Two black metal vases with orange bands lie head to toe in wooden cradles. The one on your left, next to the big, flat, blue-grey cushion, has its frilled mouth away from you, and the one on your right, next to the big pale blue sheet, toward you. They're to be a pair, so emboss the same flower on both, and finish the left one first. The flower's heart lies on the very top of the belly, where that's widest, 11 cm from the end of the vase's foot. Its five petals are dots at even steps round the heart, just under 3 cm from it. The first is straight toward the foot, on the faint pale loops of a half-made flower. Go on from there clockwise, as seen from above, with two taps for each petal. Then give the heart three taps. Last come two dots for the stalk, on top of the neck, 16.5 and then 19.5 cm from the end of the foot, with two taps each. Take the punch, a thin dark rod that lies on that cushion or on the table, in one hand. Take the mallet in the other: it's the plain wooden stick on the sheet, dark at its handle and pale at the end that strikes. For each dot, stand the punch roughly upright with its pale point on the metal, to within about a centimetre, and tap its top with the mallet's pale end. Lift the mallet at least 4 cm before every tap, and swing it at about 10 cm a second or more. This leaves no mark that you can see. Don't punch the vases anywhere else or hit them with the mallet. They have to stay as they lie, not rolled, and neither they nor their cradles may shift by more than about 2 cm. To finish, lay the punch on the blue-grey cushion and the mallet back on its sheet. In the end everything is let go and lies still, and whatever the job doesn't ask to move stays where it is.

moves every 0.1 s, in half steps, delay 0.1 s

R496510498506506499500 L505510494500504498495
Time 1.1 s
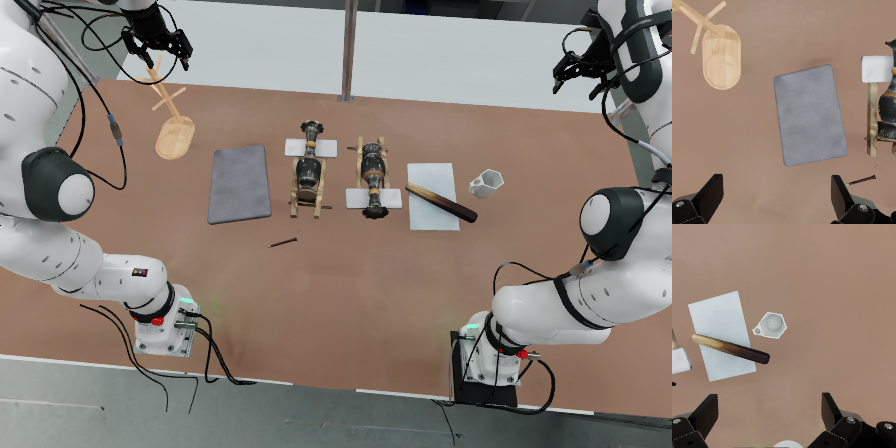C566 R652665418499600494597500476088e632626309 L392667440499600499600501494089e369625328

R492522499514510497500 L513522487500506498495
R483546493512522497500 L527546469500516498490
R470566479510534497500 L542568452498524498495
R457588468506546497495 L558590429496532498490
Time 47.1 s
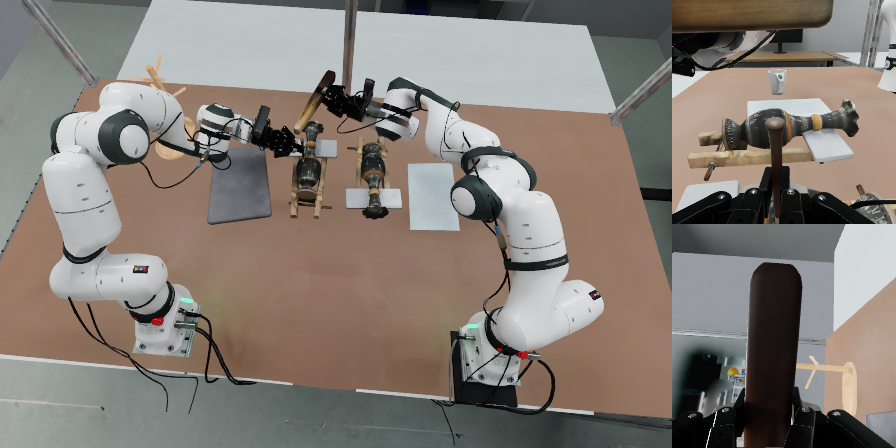C566 R485722478409498541501600507039e595676357 L474756443594528481480499402011e370656376

L506524505
L506528505
L508532505
L508536505
L500500500
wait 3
R502542496
R503586494
R501624494
R502644496
R500552500505500506490
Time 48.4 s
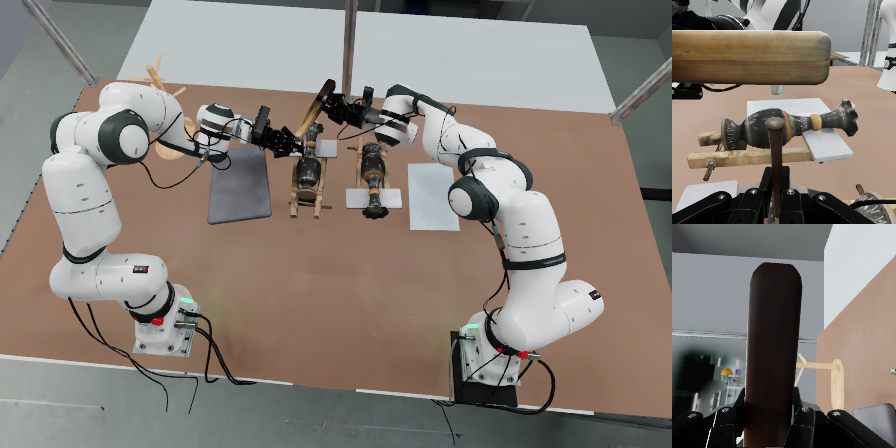C566 R486734476409501540503600505039e595679358 L474756443594528481480499402011e370656376

R501452508505502508490
R501390508508502499490
R500348502506502499490
R500424496
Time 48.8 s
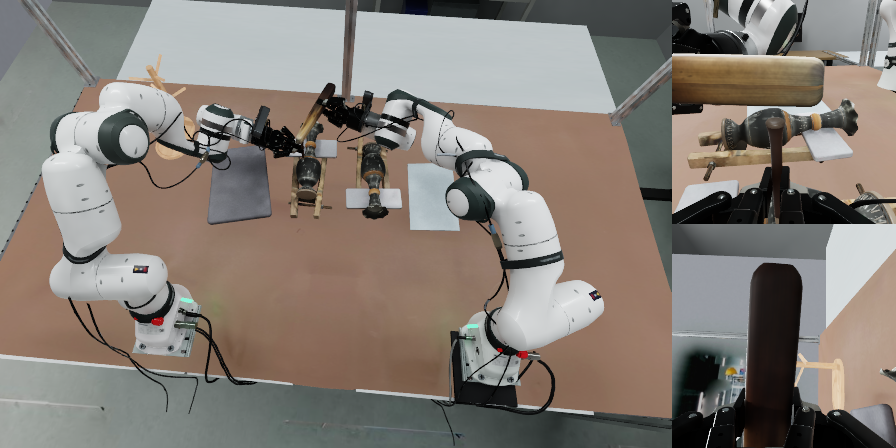C566 R486732478409497540499600506039e595682359 L473756443594528481480499402011e370655376

R501518490
R503612484
R503666484
R501582490
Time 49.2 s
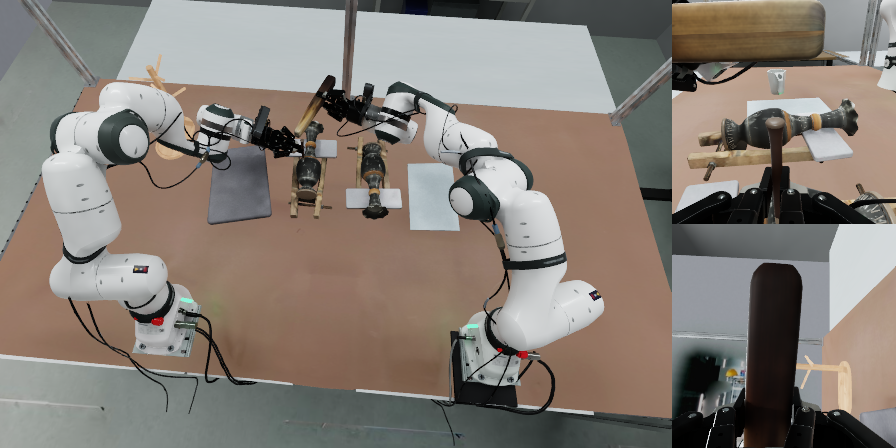C566 R486731477409499541501600505039e595679358 L474756443594528481480499402011e370655376

R500474498506500503490
R500388504510502501490 L500484502500500496490
R500344500508502497490 L500466502499500494490
R504374496506502497490 L504450502499500494490
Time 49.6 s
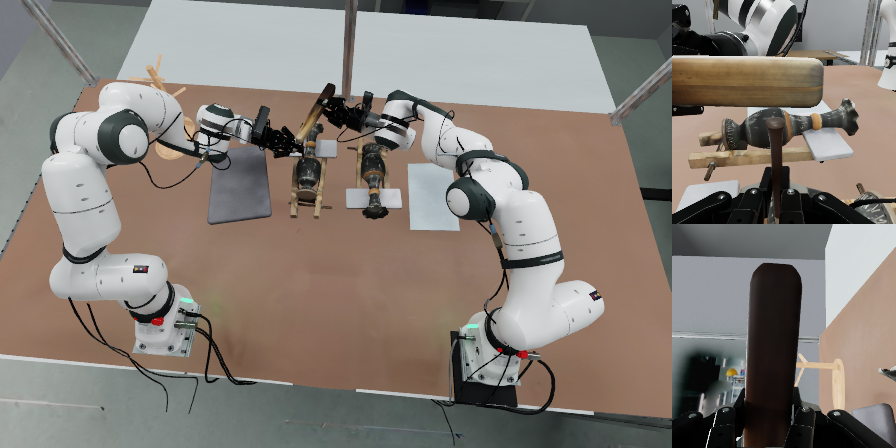C566 R486732478409497541499600505039e595682359 L473755443594528481480500402011e370655375

R509424487 L506438499497500494490
R525478482 L526450498497500494490
R539512483 L546466496496500496490
R547522486 L550500496494500497490
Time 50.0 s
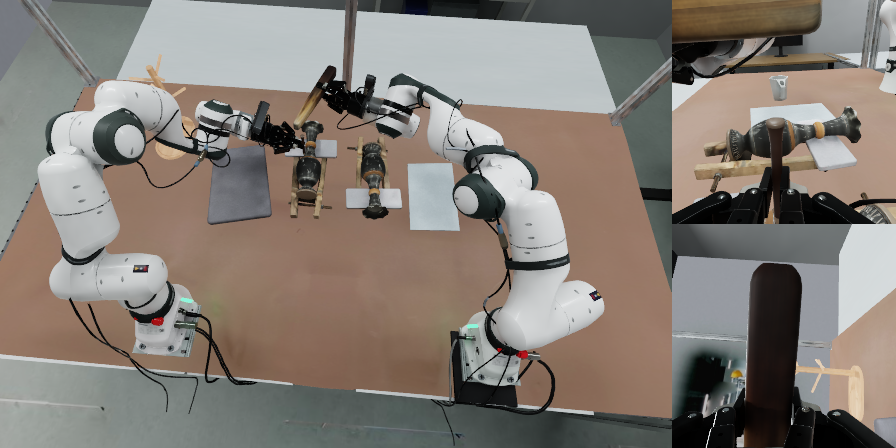C566 R486718479409496542500600507039e596675357 L475750444595527482480502402011e370654374

R549518486 L550532500492498499490
R536508481 L539540505492498499490
R522500478 L527542510494498497490
R510494475504496500490 L519528514494498497490
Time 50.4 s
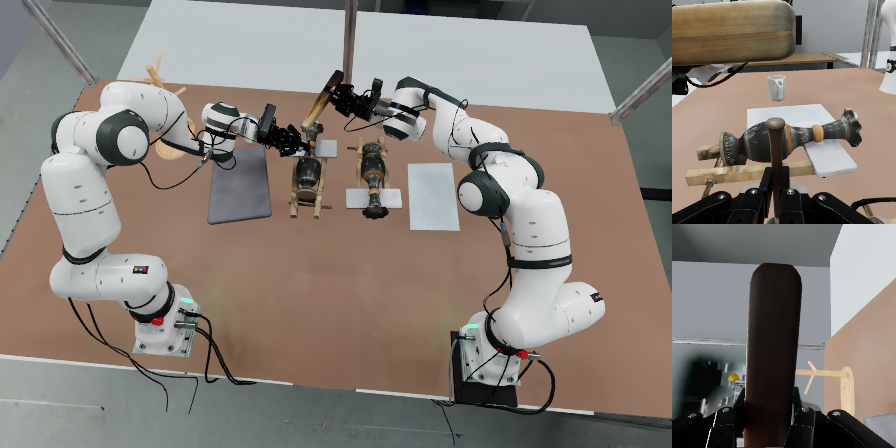C566 R493723480410498543500600505039e599674358 L480752441594527481480501402011e372654374

R502490476504496498490 L516514521497498494490
R500488476506496499490 L516504523
R500486478506496499490 L516500523
R500488478504496500490 L516500521
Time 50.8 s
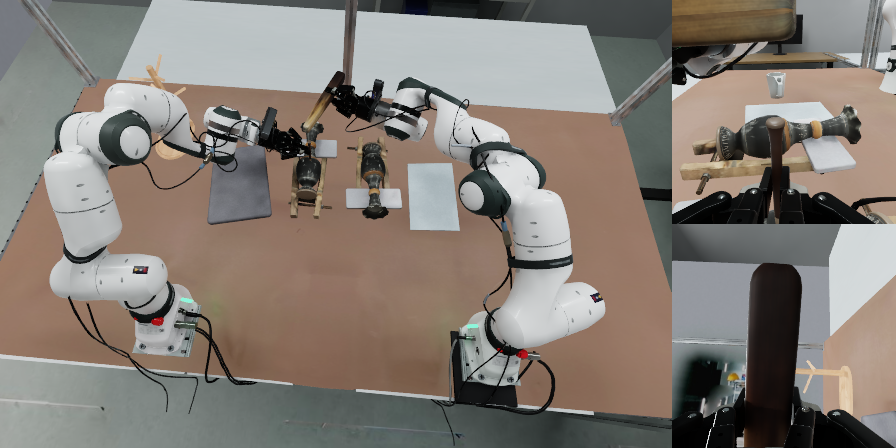C566 R493724480410498543500600505039e600674358 L480755441594527481480500402011e372656376

R500488480504496500490 L516502521
R502490482 L514504517
R505494488 L511504511
R505498494 L506504505
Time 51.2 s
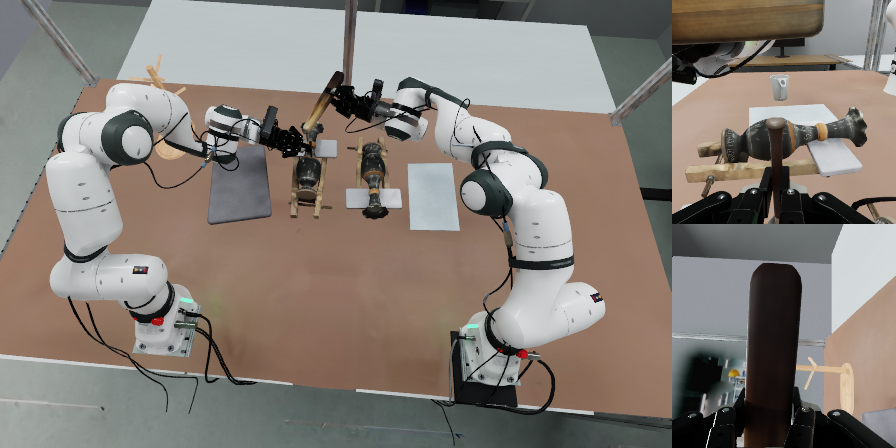C566 R493722478409498541500600506039e600672357 L481755443595526482481500402011e372657377

R504500498
L498496498
L496494496
R498500502 L498494496
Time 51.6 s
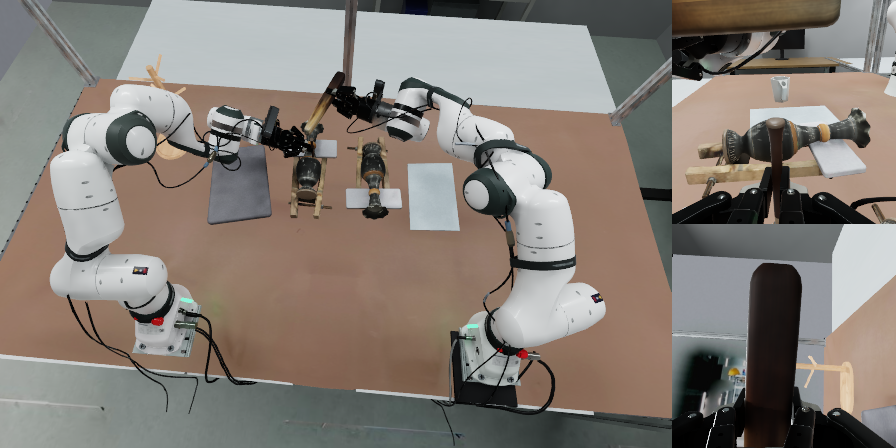C566 R494722477409498541500600507039e601671357 L482755444595525482481500402011e373659378

R498500504 L498496496
R498500504 L498496496
R498500504 L498496496
R498500504 L498496496
R498500504 L498496496
R498500504 L498496496
R498500504 L498496496
R498500504 L498498496
R498500504 L497500494
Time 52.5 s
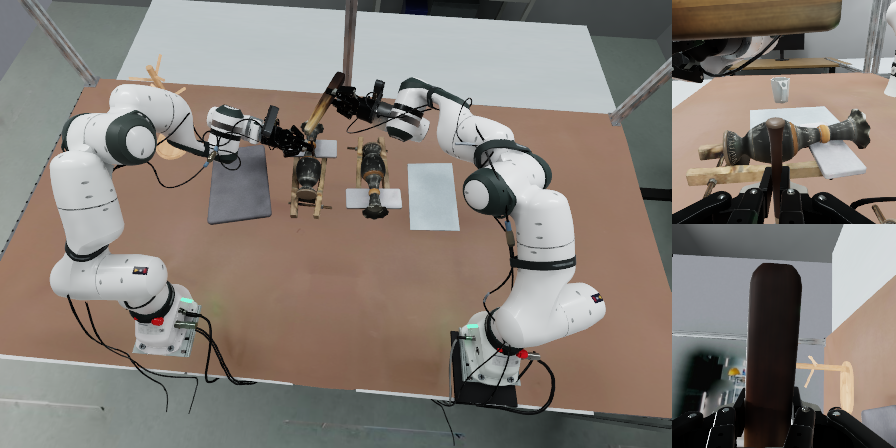C566 R494722477409498541500600507039e601671357 L482755444595524482481500402011e373659378

R498500504 L497502494
R498502502 L497502494
R498504502 L497502494
R498504502 L498506496
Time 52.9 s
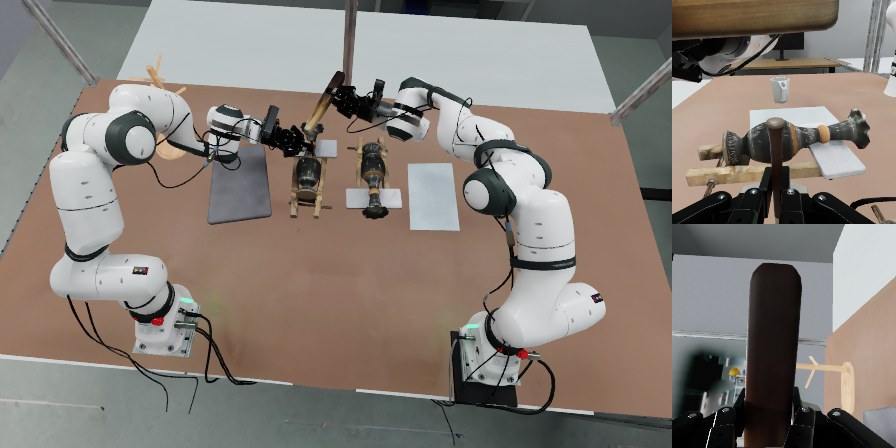C566 R494722477409497541500600507039e601671357 L482755444595525481481500402011e373659378

R498504502 L496508498498500502490
R498504502 L496512500
R498504502 L496514500
R498504502 L498516500
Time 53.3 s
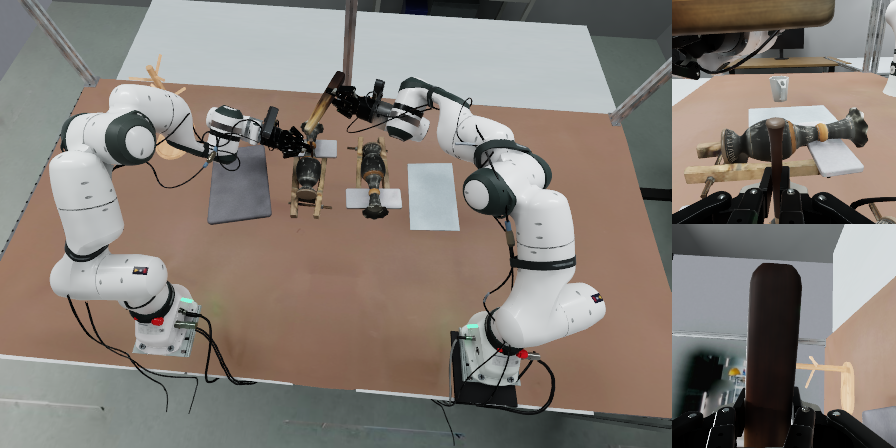C566 R494722477409497541500600507039e601671357 L482755443595525481481500402011e373658377

L498520500
L498524500
L496528500
L500500500
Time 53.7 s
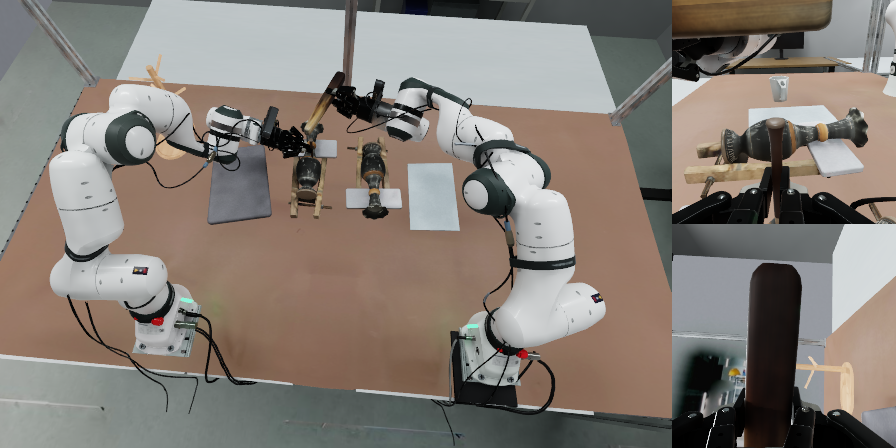C566 R494722477409497541500600507039e601671357 L482755443595525481481500402011e373658377

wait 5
R500542500
R500584500
R500620500
R498638502
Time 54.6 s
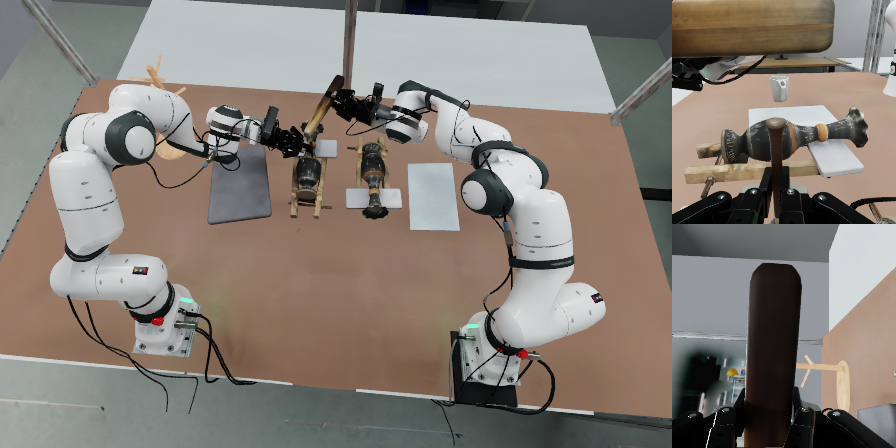C566 R493728477409499541501600505039e600674358 L482755443595525481481500402011e373658377

R499550506
R499456510506502503490
R503392508508504495490
R504352504505504494490
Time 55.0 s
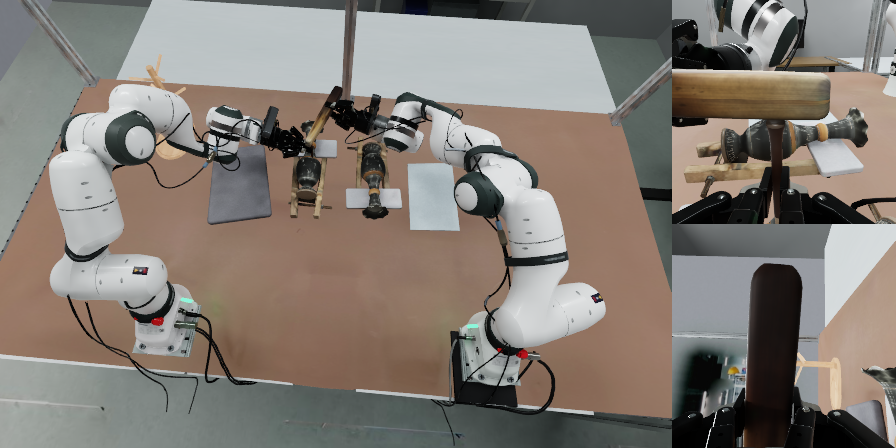C566 R493736477408496540498600505039e600680360 L482755443595525481481499402011e373658377

R505426494501502494490
R507520487
R508612481
R509668483
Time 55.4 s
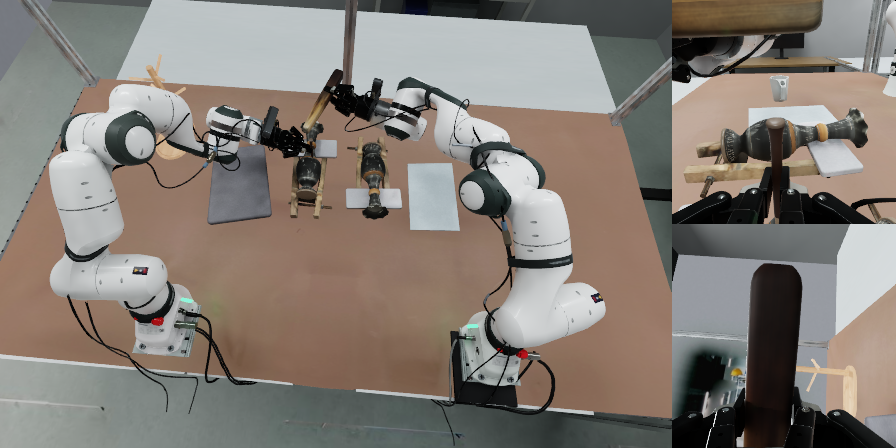C566 R492724479409496541500600508039e600675358 L482755443595525481481499402011e373658377

R507584489
R506478497
R506390503506502499490 L500484500
R506348499506502495490 L500468500
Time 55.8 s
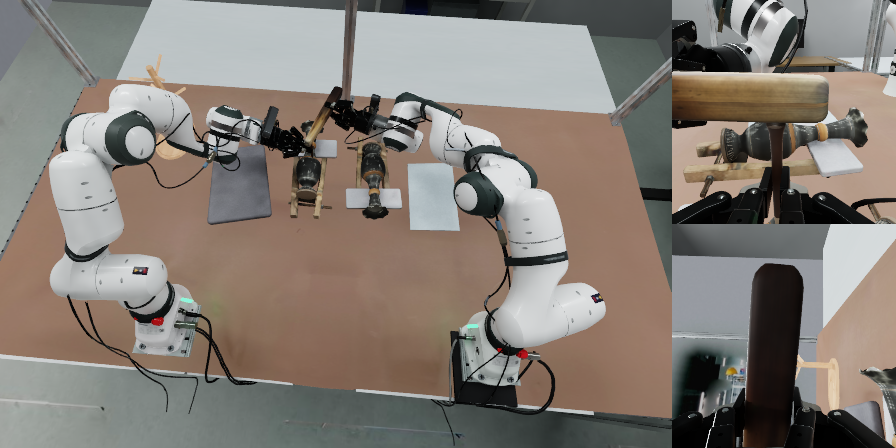C566 R493738477408497540499600504039e600681360 L482755443595525481481499402011e373658377

R507378491 L500452498
R511426483 L501444492
R515478461 L505460469
R519510444496500496490 L508480449
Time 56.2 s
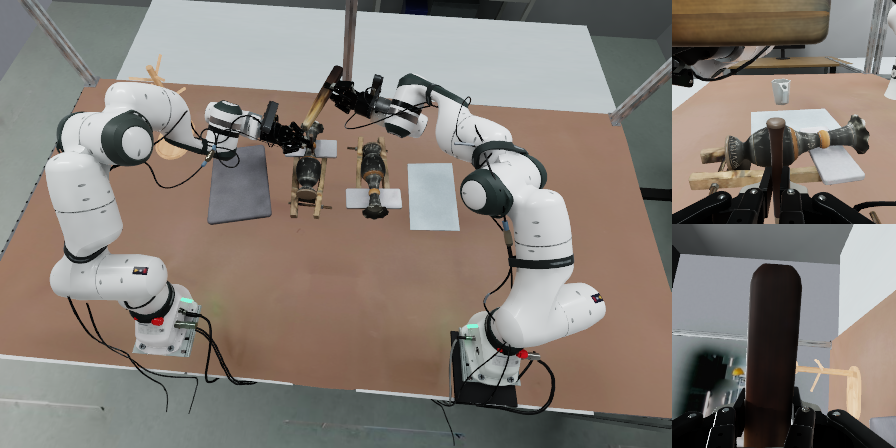C566 R492718479409495541499600509039e600673357 L482749444595526482481500402011e373655375

R521524440 L507520445
R525522440 L506548453
R526510454 L504550474
R525504464 L505542492503496494490
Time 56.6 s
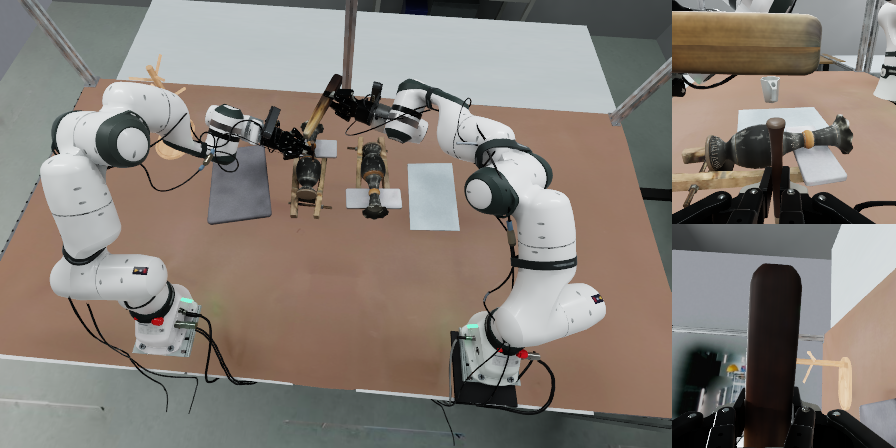C566 R492723473408498539501600507039e602670356 L483751436594528479479497402011e373652373

R524494474 L508526503503496492490
R520486480 L509516511505496492490
R519482482 L511510513505496492490
R517480482 L511508515505496492490
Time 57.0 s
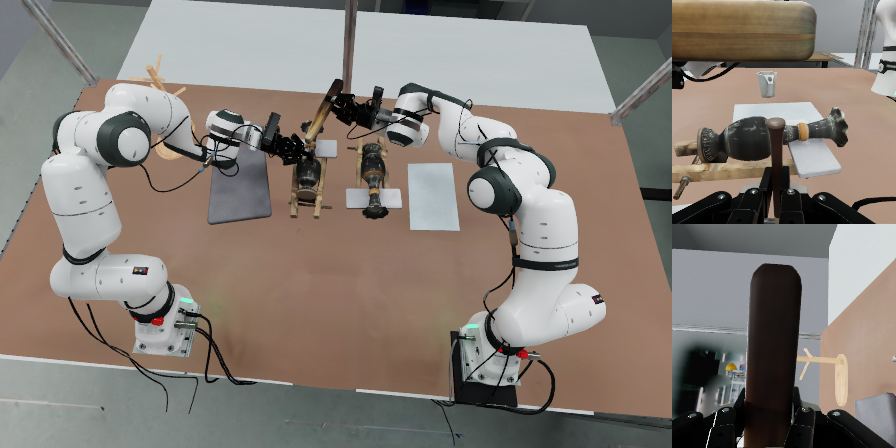C566 R493725472408499539502600506039e602668356 L482755434594528479479497402011e373653373

R517482484 L511508515503496492490
R517482484 L511508515503496492490
R515490483 L509508513503496494490
R511502483 L507506511502498496490
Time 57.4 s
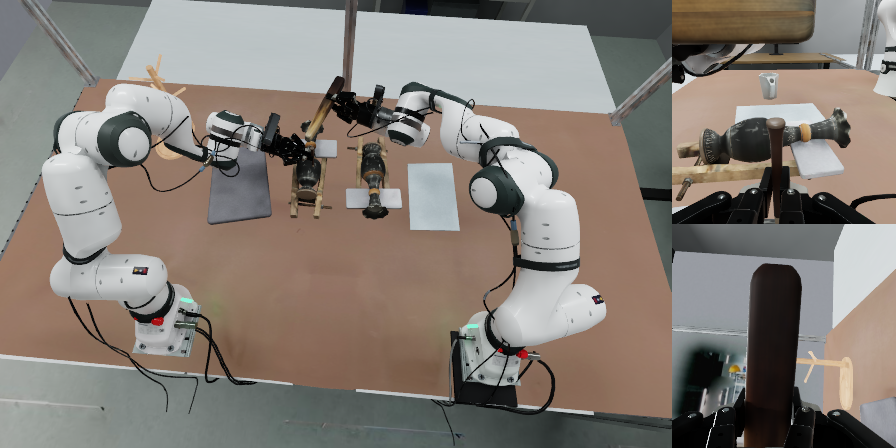C566 R494722472409497540500600508039e603667355 L483755434594527480480499402011e373654374

R507514483 L507500509
R501518488 L505496508
R497516494 L503496506
R496508500
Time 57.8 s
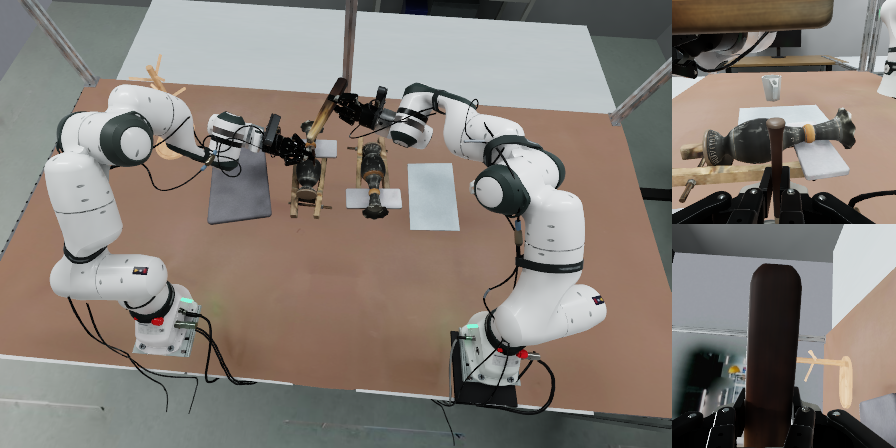C566 R496722469409498541501600507039e604664354 L484756435595526481480499402011e373655375

R496502504
R497498506
R497498506
R497498506
R497498506
R497498506
R499500506
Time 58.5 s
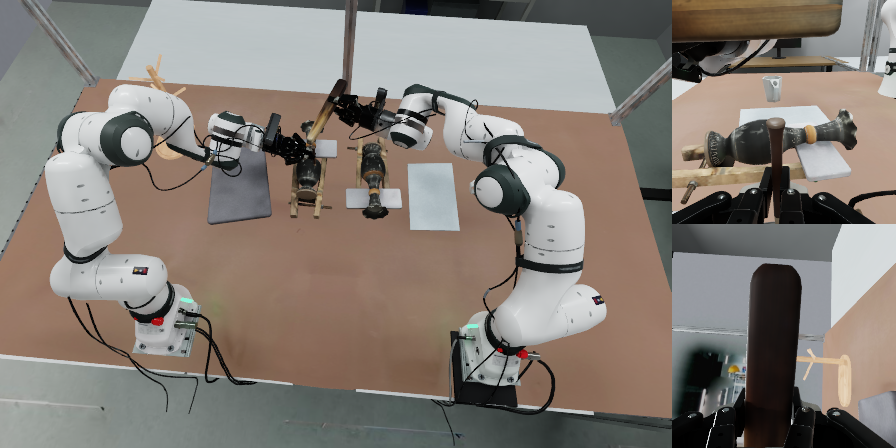C566 R495723469409498541501600507039e604664354 L484756436595525481481500402011e373655375

R498502504
R498504504
R498506504
R498506504
R498506504
R498506502
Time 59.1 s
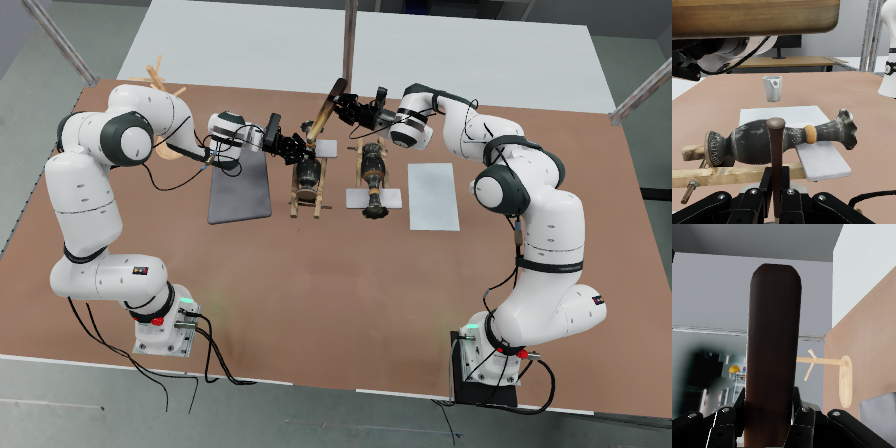C566 R495722469409497541500600508039e604664354 L484756436595525481481500402011e373655375

R498504502 L498504496
L496508496
L496512496
L496516496
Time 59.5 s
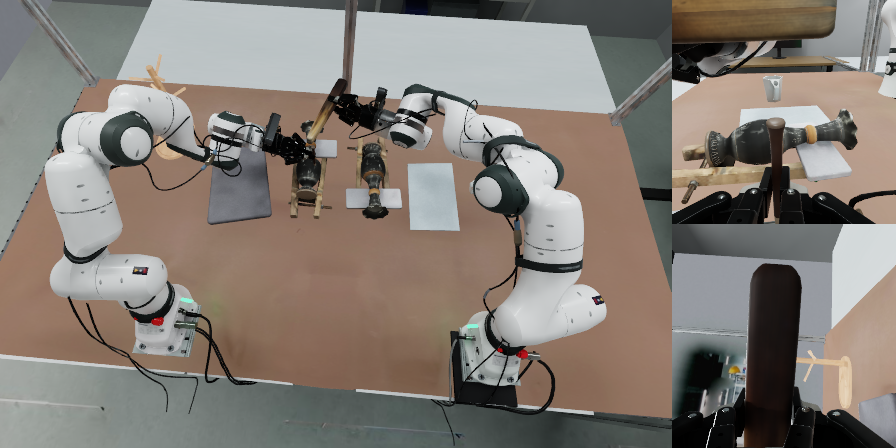C566 R496723470409497541500600507039e604665355 L484756436595525481481500402011e373655375

L496520496
L494520497
L494524497
L494528497
L500500500
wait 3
R500542504
R499582506
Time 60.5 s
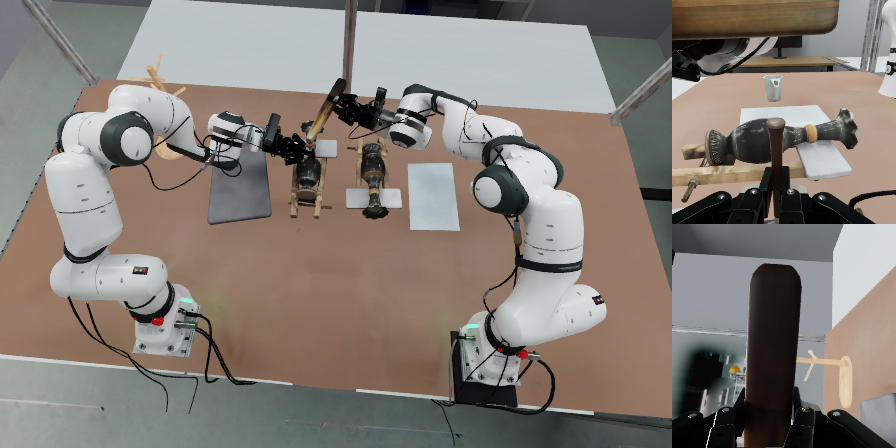C566 R495723470409497541500600507039e604666355 L484756436595525481481499402011e373655375

R499620506
R497640508
R497552508
R497458508
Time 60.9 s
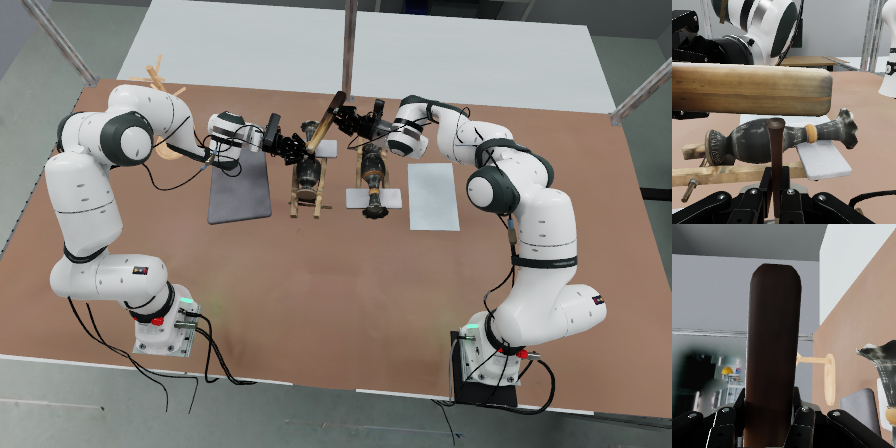C566 R495738469409498541500600504039e603671358 L484756436595525481481499402011e373655375

R501394506506502495490
R502352500505502494490
R501426490501500494490
R503520484499498494490
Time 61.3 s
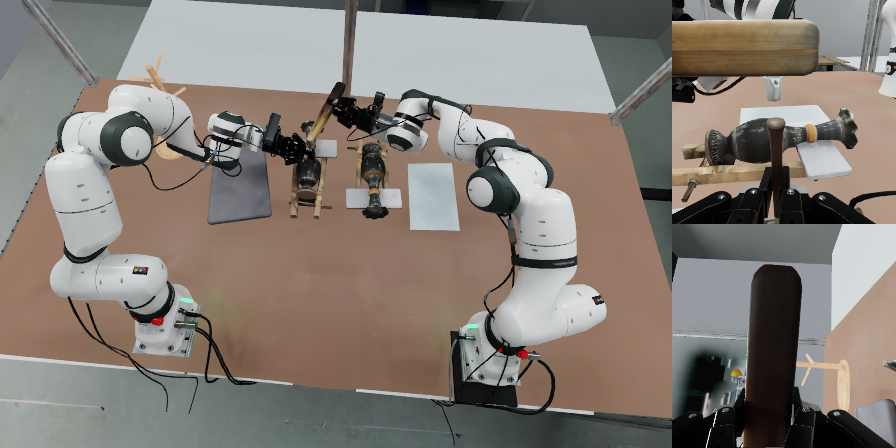C566 R494726473409495542498600508039e603671358 L484756436595526481481499402011e373655375

R506614477497496494490
R508670479497496494490
R505586486
R501480494
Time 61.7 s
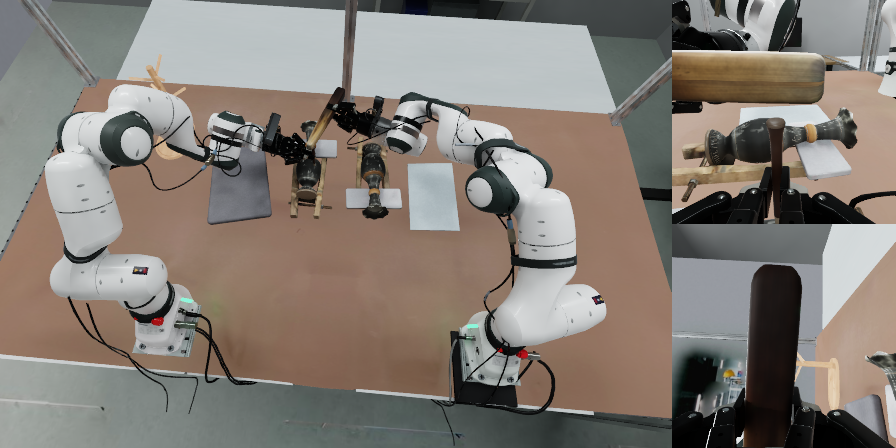C566 R495734471409499542501600505039e603672358 L484756436595526481481499402011e373655375

R500392498506498497490 L500484500
R502348496506498495490 L500468500
R501374488501498494490 L498452500
R500420482499498492490 L496440498
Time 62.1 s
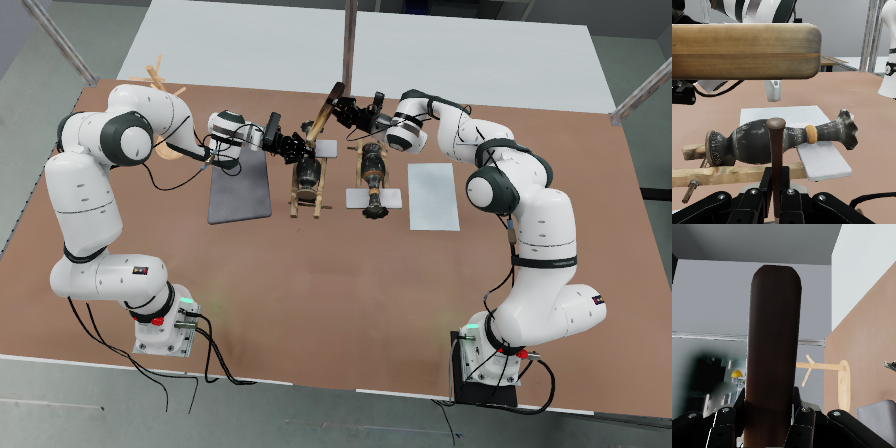C566 R494726473410495542498600507039e603671357 L484755437595525481481499402011e373655375

R490474481499496492490 L478452500
R478508482497496494490 L462468501
R473524486497494494490 L456498500
R471526494497496494490 L455522496
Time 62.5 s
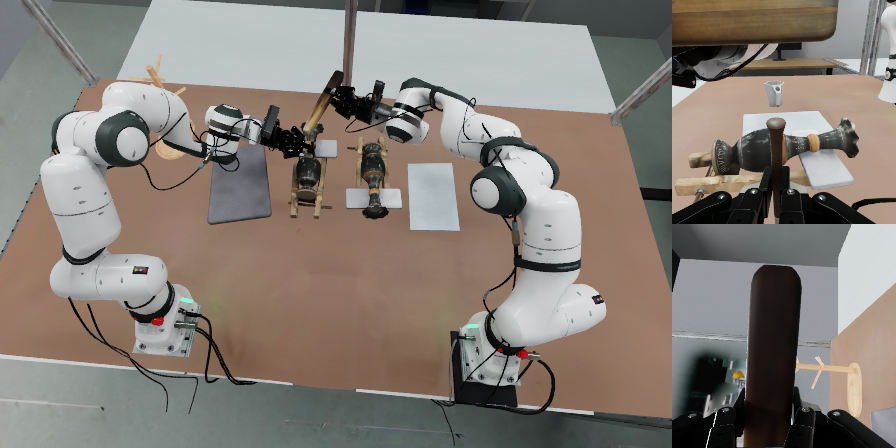C566 R493717473410496543499600508039e603666355 L483749438595525481480499402011e373653373

R478522500 L467530491
R484518503 L481530488
R492514505 L491522487
R498510504 L495514488
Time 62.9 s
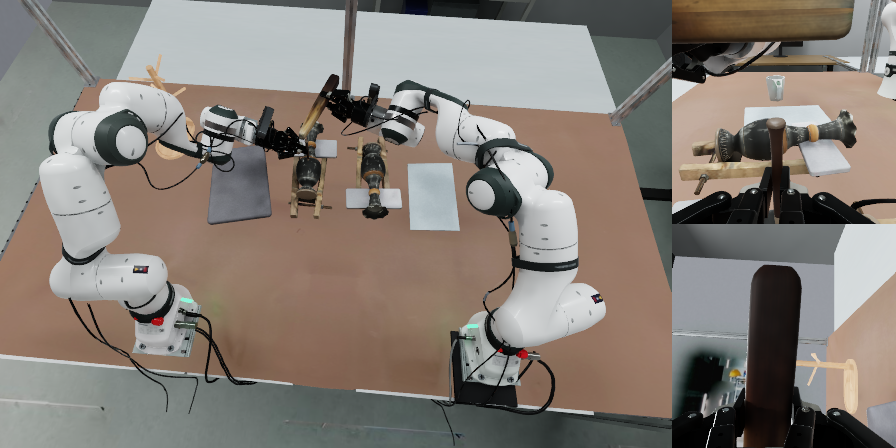C566 R489721472409497542500600507039e601668355 L478753439595526481481498402011e371653374

R500506504 L495508490
R500504502 L495504492506502497490
R500504502 L495502492506502497490
R500504502 L495502492
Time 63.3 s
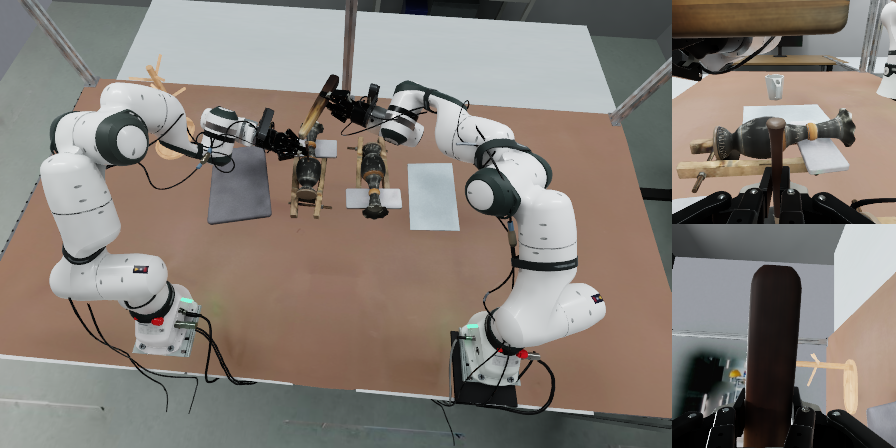C566 R489721472409497542500600507039e601669355 L478754439595526481481498402011e371654374

R500504502 L495502492
L496502496
hold
hold
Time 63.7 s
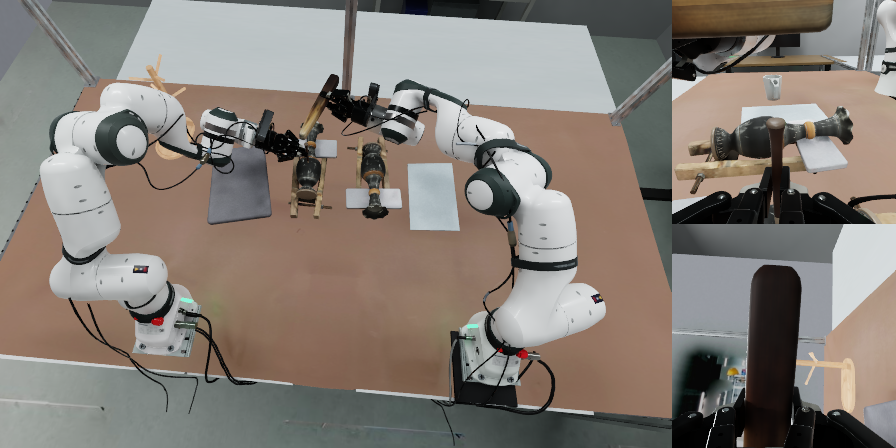C566 R489721472409498541501600507039e601669355 L478754438595526480480500402011e371654374

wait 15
L502502500
L502506500
L502510500
L502514500
L502518500
L502522502
L502524502
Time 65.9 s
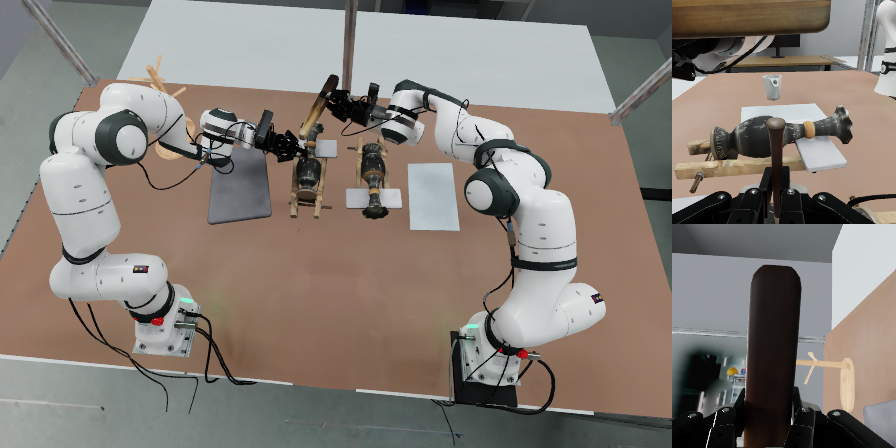C566 R489722472409498541501600507039e600669356 L477755438595526480480500402011e371654374

L500500500
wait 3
R496540498
R492582499
R492620499
R492642503
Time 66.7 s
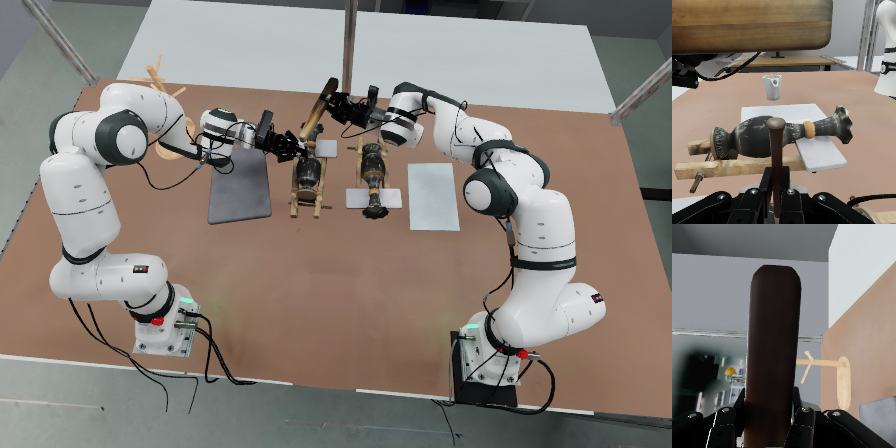C566 R489727472409500541502600505039e600671356 L477755438595526480480500402011e371654375

R495554506506500505490
R495458510507500507490
R499392510508502501490
R500352504506502499490
